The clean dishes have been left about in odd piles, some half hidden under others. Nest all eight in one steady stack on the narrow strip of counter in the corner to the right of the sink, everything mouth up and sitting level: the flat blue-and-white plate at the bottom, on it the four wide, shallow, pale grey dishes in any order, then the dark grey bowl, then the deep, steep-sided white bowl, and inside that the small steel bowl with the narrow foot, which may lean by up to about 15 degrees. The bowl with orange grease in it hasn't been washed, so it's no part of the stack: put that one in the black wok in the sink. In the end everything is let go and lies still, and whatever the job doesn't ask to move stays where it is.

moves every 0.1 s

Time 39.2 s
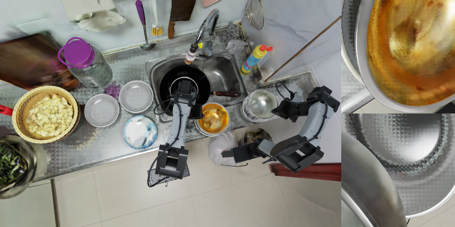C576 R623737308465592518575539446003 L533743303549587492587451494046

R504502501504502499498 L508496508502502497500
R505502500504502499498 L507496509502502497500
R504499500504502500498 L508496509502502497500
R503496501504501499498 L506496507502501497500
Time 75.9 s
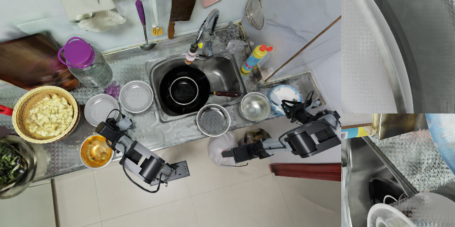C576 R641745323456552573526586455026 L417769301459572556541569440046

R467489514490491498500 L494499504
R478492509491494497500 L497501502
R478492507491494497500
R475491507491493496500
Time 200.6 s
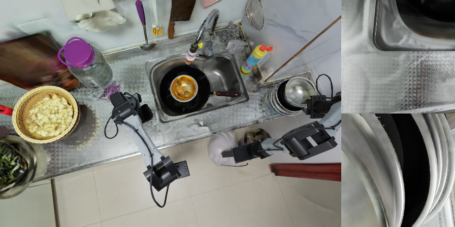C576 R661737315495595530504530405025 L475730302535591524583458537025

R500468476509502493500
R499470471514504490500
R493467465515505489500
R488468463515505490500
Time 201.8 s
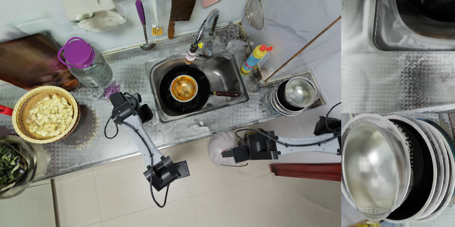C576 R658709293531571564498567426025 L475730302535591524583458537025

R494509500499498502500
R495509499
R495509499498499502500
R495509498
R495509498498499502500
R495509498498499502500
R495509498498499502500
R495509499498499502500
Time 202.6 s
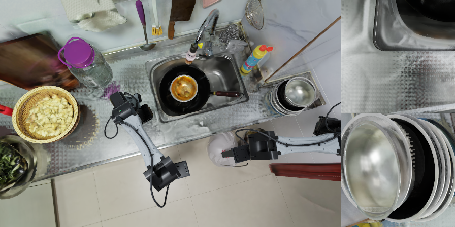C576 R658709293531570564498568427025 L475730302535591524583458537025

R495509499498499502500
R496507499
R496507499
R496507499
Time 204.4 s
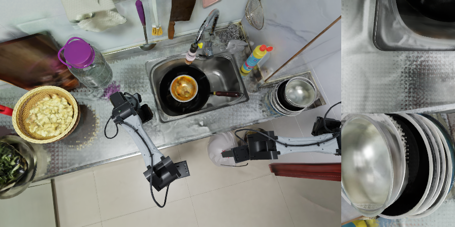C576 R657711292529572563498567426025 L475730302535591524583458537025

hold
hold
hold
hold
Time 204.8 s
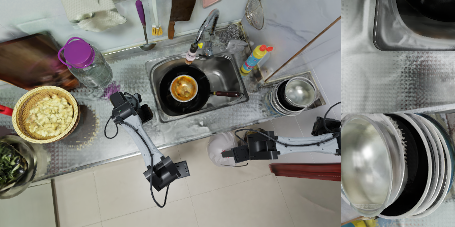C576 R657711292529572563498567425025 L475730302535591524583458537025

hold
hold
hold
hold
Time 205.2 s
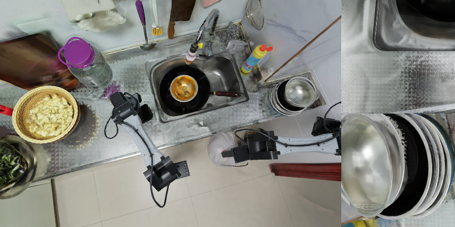C576 R657711292529572563498567425025 L475730302535591524583458537025

done
